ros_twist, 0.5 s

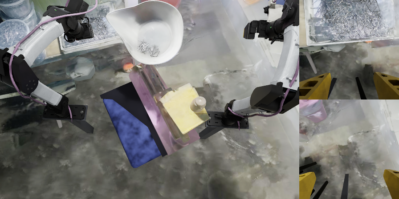R 279 -449 304, 45 -1 -89, -2 -100 0, 94. L 324 314 187, 42 12 -90, 28 -96 1, 59. Camera -262 -20 969, 34 1 -94, 5 -100 1

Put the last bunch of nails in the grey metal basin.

right_twist: {linear: {x: 0.000, y: 0.000, z: 0.000}, angular: {x: 0.00, y: 0.00, z: 0.00}}
right_gripper: {position: 0.094}
left_twist: {linear: {x: 0.068, y: 0.071, z: -0.070}, angular: {x: -0.02, y: 0.08, z: 0.11}}
left_gripper: {position: 0.060}
